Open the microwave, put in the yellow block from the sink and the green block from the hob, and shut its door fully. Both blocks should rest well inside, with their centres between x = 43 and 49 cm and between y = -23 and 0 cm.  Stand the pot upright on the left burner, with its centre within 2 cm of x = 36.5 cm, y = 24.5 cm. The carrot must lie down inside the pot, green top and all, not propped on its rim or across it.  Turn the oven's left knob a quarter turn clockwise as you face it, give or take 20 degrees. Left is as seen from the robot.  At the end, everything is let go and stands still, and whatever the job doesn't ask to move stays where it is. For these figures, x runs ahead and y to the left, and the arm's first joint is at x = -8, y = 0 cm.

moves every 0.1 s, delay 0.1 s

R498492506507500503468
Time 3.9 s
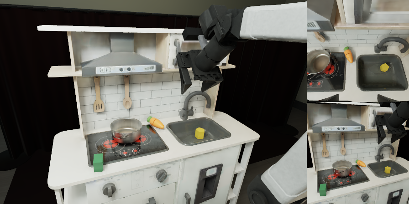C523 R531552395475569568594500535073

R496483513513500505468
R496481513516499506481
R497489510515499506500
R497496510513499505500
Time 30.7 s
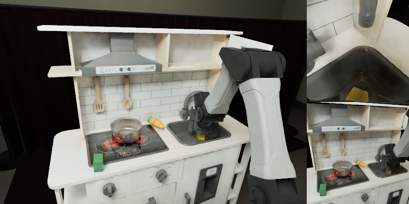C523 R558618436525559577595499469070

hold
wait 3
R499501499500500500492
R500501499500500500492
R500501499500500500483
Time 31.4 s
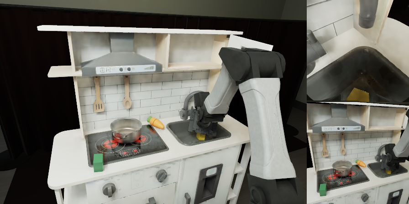C523 R558618436525559577595500469061

R500501499500500500483
R500501499499500500483
R501501499499500500483
R500501499499500500483
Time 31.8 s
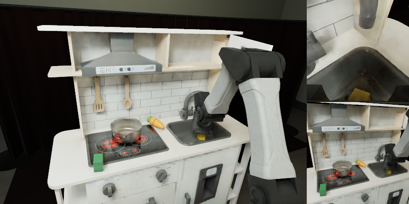C523 R558617437525559577595500469037

R500501499499500500483
R500501499499500499492
R500501499499500499492
R501501499500501500492
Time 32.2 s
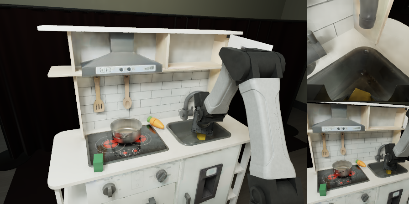C523 R558617437525559577595500469035

hold
hold
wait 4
R501489499502500498490
R500478499504500498490
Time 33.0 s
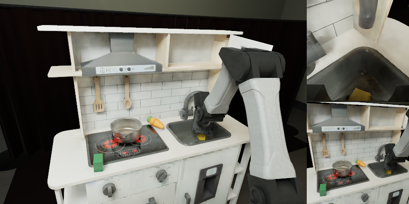C523 R558617437525559577595500469035

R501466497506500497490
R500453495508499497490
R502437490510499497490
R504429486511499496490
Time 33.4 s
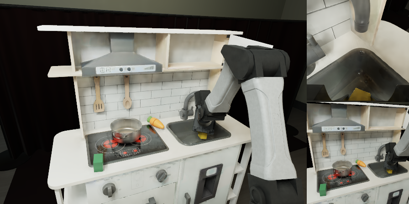C523 R559613435527557578595500468035

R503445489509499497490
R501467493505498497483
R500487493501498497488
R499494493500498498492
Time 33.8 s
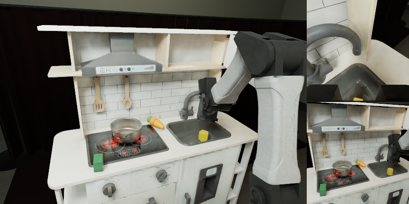C523 R560599434528550582594501467009

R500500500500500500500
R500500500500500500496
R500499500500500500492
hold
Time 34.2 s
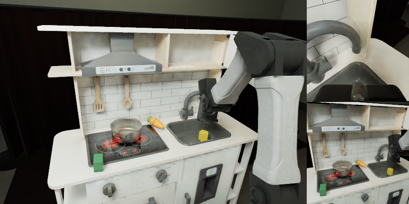C523 R560599433528550582594501467000

hold
R500499500500500500540
R500499500500500500540
R500499500500500500540
R500499501500500500534
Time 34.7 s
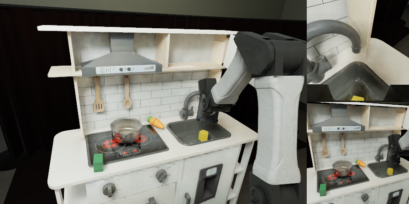C523 R560599433528551582594501467039

R500499501501500500517
R500498501501500500508
R500498501
R500498501
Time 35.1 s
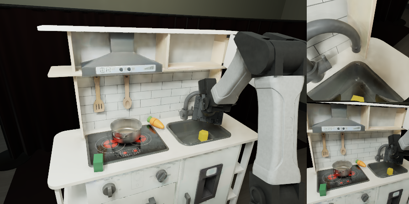C523 R560599433528551581594501467065

R500498501
R500498501
R499507499495497501500
R499516497489494503500
R497522498485491504500
R496522502486489505500
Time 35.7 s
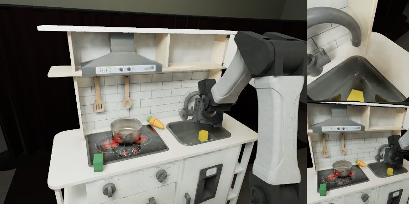C523 R560603431526557578595499469065

R496524504489490505500
R495525503492491504500
R495519503495493503500
R497517502496495502500
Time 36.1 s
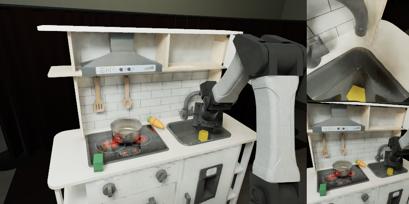C523 R559609430518567572597499476065

R499514504498497501500
R500515505
R500511505
R500510504
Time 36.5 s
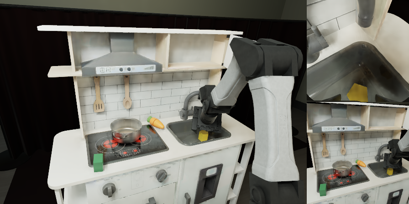C523 R558613430516568571598499478065

R501510505
R501512504
R501514503
R501513502
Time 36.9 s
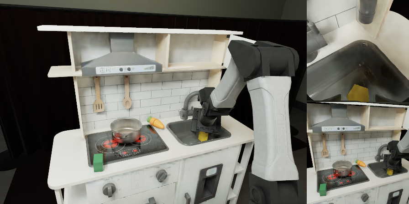C523 R558616431516568572598500478065

R501510502
R501508501
R501506501
R501506502
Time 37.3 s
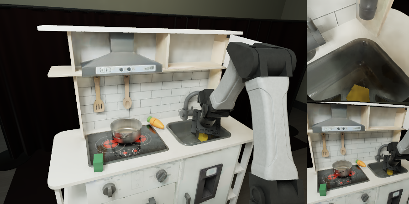C523 R558617431516568572598499478065

R501506501
R501506501
R501504502
R501503501
R501502500
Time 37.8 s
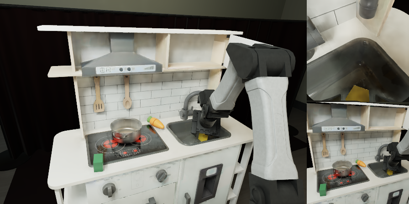C523 R559618431516568571598499479065

hold
hold
hold
R500501500500500500460
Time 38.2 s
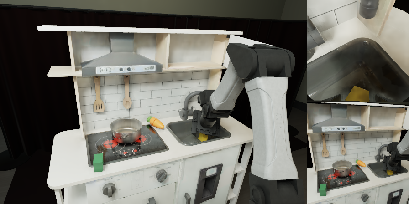C523 R559618432515568571598500479065

R500501500500500500460
R500500500500500500460
R499498500501500500465
R499498500501500500466
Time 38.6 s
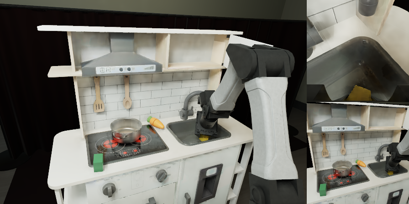C523 R559619431515569571598500479035

R499499500500500500466
R499496500
R499493500
R499491500
R499488500
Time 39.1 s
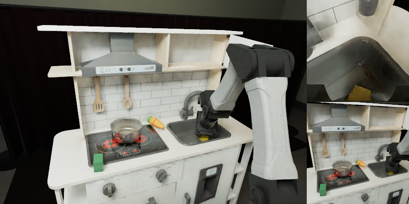C523 R559619431515569571598500479035

R499488500
R499488500
R499488500
R499488500
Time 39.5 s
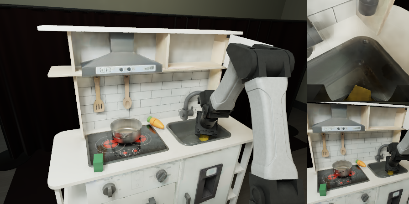C523 R559619431515570570598499479035

R499489502
R499489504503500501490
R499491503
R499495502
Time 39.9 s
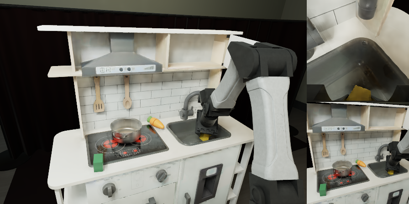C523 R559617431515569570598499479035

hold
hold
hold
R500493500
R500485500502500500490
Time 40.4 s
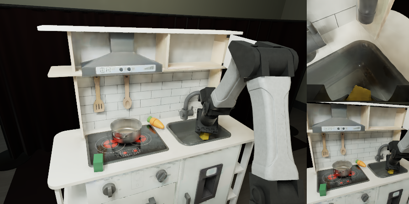C523 R559616431515569571598500479035

R500477500504500499490
R500473500505500499490
R501475494504500499490
R502478488503501498490
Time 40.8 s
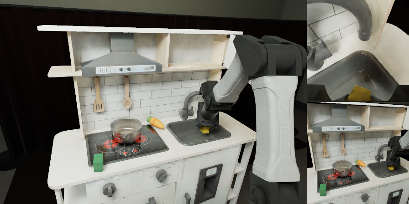C523 R559607433515564575598501479035

R502479483503501498490
R504477482504501497490
R503487486502501497490
R502498491
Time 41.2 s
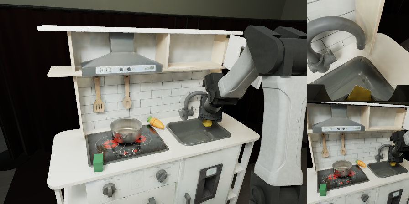C523 R559597430515559579598503479035

R501508493497500497490
R501512492496500497490
R501511492496500497490
R501511492496500497490
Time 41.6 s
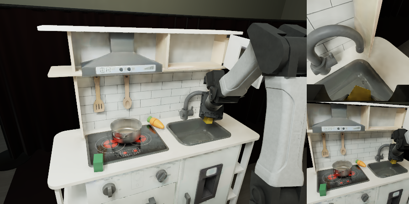C523 R560595430516558580598503479035

R501510494497500498490
R500507496
R500505498
R500504499
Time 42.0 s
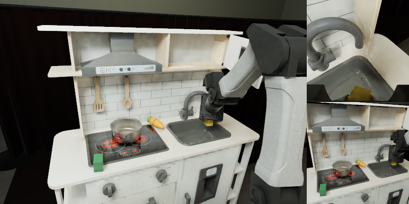C523 R560596428517559579598501479035

R500503500
R500503500
R500503500
R500503500
R500503500
R500503500
R500503500
R500503500
R500503500
hold
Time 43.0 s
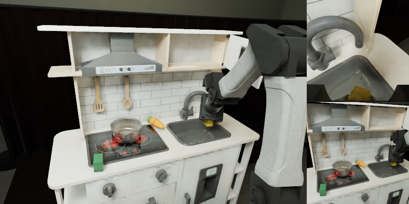C523 R560597428517559579598500479035

hold
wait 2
R492479497506496499490
R484459494512492498490
R479438492517488498490
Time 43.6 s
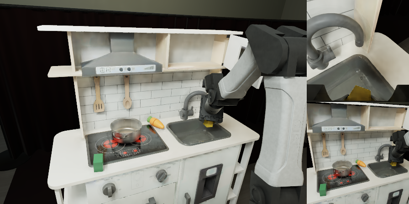C523 R559597427516559579598500480035

R477419496522486499490
R481414497522484499490
R484420493518483499490
R486426490515482500490
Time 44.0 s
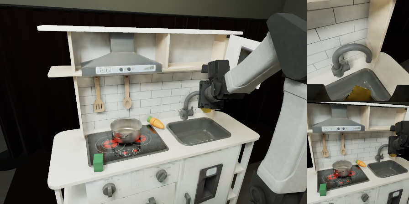C523 R554576426507542590600501492035

R488426489515481500490
R489421493516481501490
R490414496517481501490
R491428500515486501490
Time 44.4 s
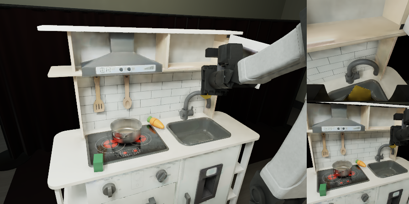C523 R550560422490534594600502509035

R490425503515486501490
R490424504513486501490
R490424513513487502490
R487427521514489502490
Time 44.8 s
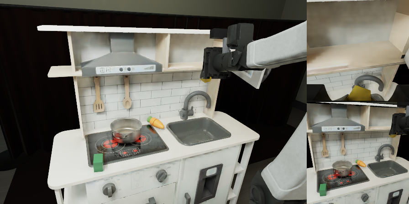C523 R548543424478524594597503522035

R485456530509492501490
R486483533503495500490
R490494529501497500490
R489491524503498500490
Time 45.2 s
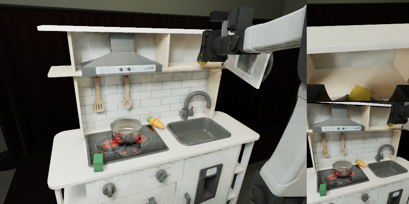C523 R545534434472519594596503528035

R490483521506498500490
R491480519507499500490
R493486517504499500490
R495489513503500500490
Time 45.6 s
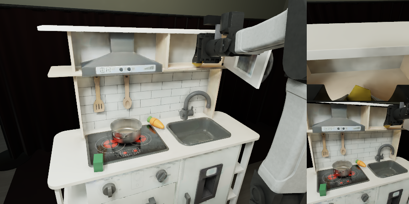C523 R542535441470518594595502530035

R496489511503500500490
R496492509503500500490
R497494509503500500490
R497496509
